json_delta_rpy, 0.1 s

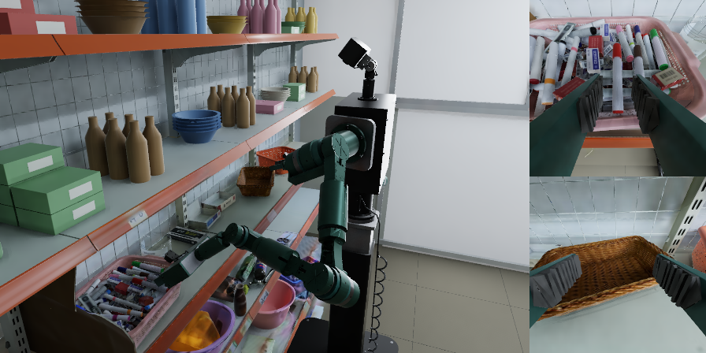R 450 -440 125, 94 4 -33, 3 -100 -3, 80. L 402 613 119, 77 0 -64, 1 -100 0, 29. Camera -225 1396 779, 35 -87 -34, -93 -37 0

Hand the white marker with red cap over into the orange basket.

{"left": {"position": {"x": 0.2, "y": 0.6, "z": -2.4}, "rotation": {"roll": 0.1, "pitch": 1.2, "yaw": 0.0}, "grip": 0.34}}
